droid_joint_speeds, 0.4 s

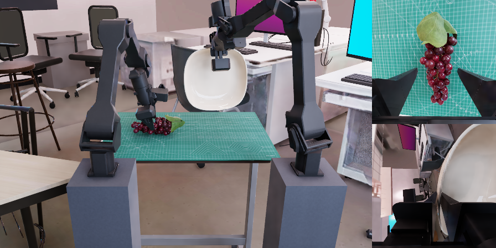R joints 26 103 77 2 20 97, 506 -61 305, 92 9 -39, -38 -7 -92, 4. L joints -6 128 86 -41 13 84, 431 167 53, 11 -24 -96, -99 0 -11, 85. Camera -744 51 509, 93 0 -37, 0 -100 0

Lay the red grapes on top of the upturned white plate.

[0.00, 0.00, 0.00, 0.00, 0.00, 0.00, 1.00, -0.01, 0.05, -0.01, 0.06, 0.00, -0.01, 0.00]
